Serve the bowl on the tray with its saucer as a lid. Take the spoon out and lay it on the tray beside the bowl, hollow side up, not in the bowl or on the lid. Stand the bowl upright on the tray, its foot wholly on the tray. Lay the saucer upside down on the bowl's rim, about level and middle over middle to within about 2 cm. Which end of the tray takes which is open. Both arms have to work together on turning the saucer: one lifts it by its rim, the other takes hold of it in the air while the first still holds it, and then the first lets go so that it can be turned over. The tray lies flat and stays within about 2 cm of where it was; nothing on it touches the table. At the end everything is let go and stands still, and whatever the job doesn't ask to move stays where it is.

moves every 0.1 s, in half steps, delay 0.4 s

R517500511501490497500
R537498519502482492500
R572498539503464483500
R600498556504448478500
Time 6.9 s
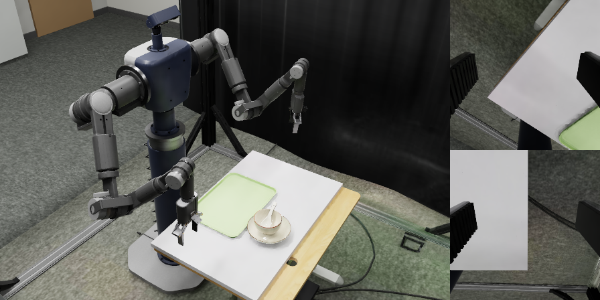C534 R466797542497600504445501417074e409763551 L582784713496600504509504401075e534759720

R615498568503440476493
R619498570503438476493
R619498570505438475492e540478507
R619496570505440475500e543476507
R617496567505440475500
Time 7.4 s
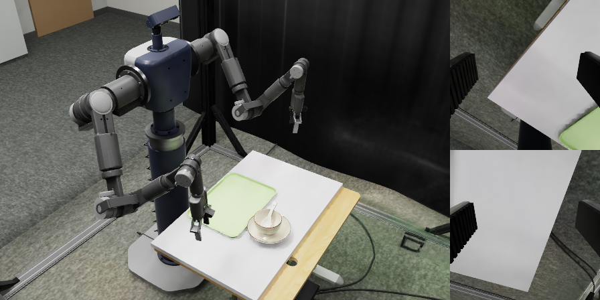C534 R486797553511599508481510402073e414762554 L582784713496600504509504401075e534759720

R619496570506440477500
R619496570506440477493
R620494572505440475493
R614494570506442477493
R610496568506444479500
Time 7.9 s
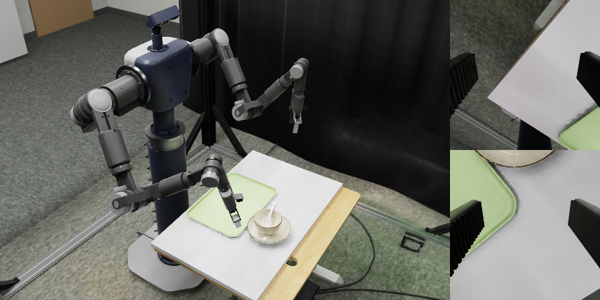C534 R514797569524595521536511407066e425758557 L582784713496600504509504401075e534759720

R581494549504462485500
R554492534503476491500
R526494514501488494500
R508494504
hold
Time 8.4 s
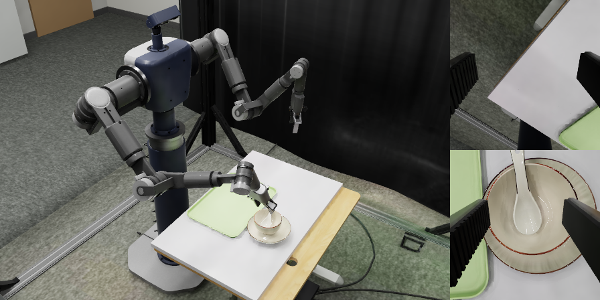C534 R544797588527587541582501442057e442747565 L582784713496600504509504401075e534759720

hold
R502498496
R502498496
hold
R502506511500500500494
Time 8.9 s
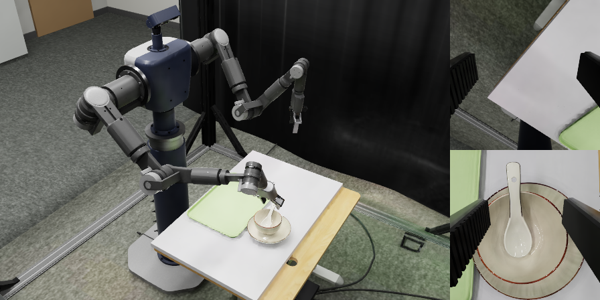C534 R547797590527586543585500447057e447743568 L582784713496600504509504401075e534759720

R506514523501498502494
R511528545499496503480
R516540564498494501484
R514544558500494500489
R513546542
R509534525
R505522518
R503512508500500500467
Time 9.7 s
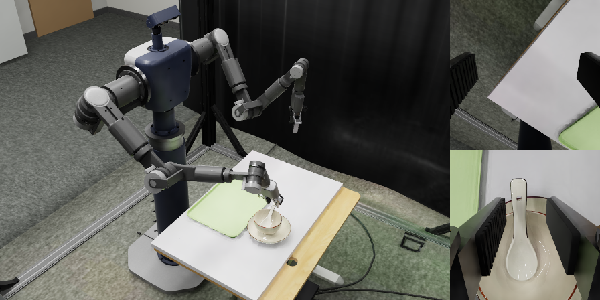C534 R550804600526587543586500449032e449744573 L582784713496600504509504401075e534759720

R499504503500500500467
R500500500500500500479
R500500500500500500485
R501502502500500500485
R500500500500500500485
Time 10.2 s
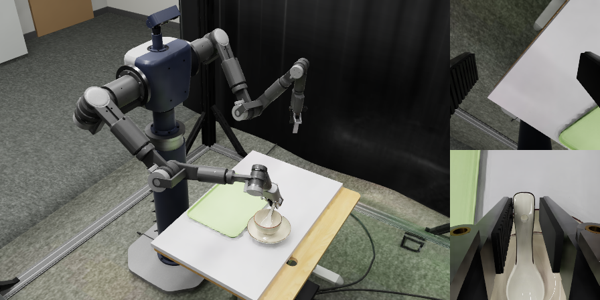C534 R552810603525587543586500449016e450745576 L582784713496600504509504401075e534759720

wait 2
R501490502 L493502483497512499500
R502480503 L487504466495524496500
R502454503499506503490 L471508428490550492494
R505434504499512503490 L459512395486572490494
R495418503497536509490 L450516382485580488491
R479410504494562521490 L448518379484582487500e478530514
R436456502492566520490 L447516377483584489493e496526527
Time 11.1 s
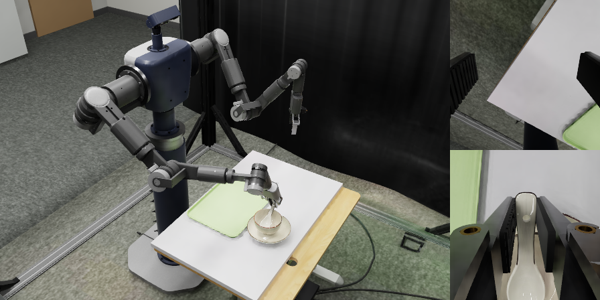C534 R551806604525587543585502447016e450745576 L580784705500600500489500401074e531761720

R400506497493564519490 L451516384485584488495
R377536493494564521490 L453516382484582487492
R376538494493562522490 L450516382484582487500
R374538495494564523490 L448516383485582488493e546494529
R378536497494564521490 L450516382485582488500e563482530
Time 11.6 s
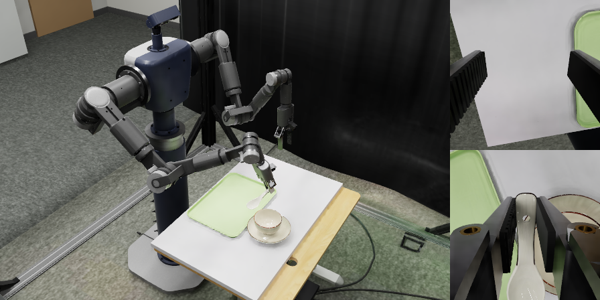C534 R539792604528593525546510412016e446750577 L567787672505598481422492438060e527766721

R396560499494568523490 L461518391487582484493
R413586500495574525490 L458516386486580486495
R451594506497564521490 L454514381484582487492e551446483
R484594508498550518490e489520538 L454512381484582487495e553430472
R496572508499528513490e496508519 L466512391487576484493
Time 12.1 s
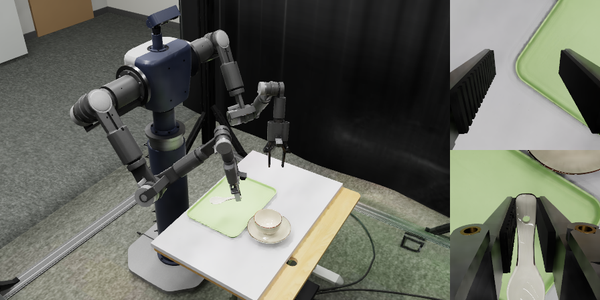C534 R509803601516599504481508402016e434766581 L554792640495594466401499512050e534763723

R496548505499510506490 L462510393487572487500
R497528502 L470504419490552492500e516422448
R497518502 L481500450495530496500e518436466
R500508500 L500500478499514496500
L503500493
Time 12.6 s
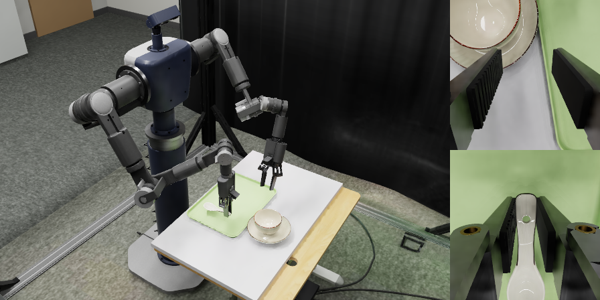C534 R503821602504600498445501417016e429772589 L542796612480590462432515572039e542751717

hold
hold
hold
R500500500500500500519 L499514498
R500498500500500500519 L498528497
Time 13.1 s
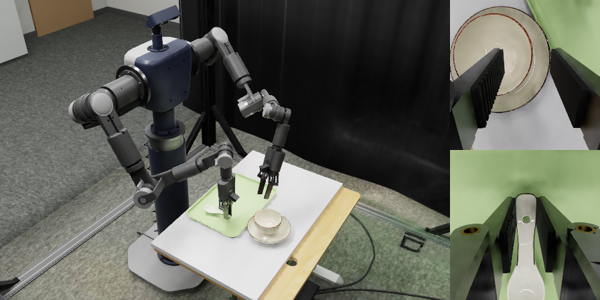C534 R503824602503600498444501417016e428773590 L539796602475590464449519584038e544740710

R498478501500500500518 L494556494500502500488
R498460501500500500506 L492578491497502499488e498514508
R510428486514504488500 L488576489500500500491e499508503
R519402475529506478500 L492564491
R537440422534510472500 L493542493
R556484386538512470500e457504428 L489524491
